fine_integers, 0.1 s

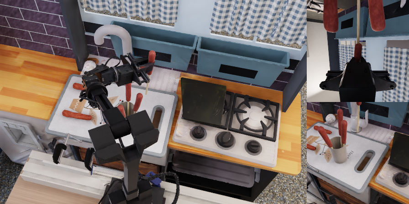R 302 28 231, 67 -71 -21, 73 68 2, 11. Camera -223 -94 878, 54 11 -84, 22 -98 1
30153,2751,23134,7371,16611,-5643,1119

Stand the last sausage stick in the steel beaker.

29781,2993,23812,7244,16255,-5786,610
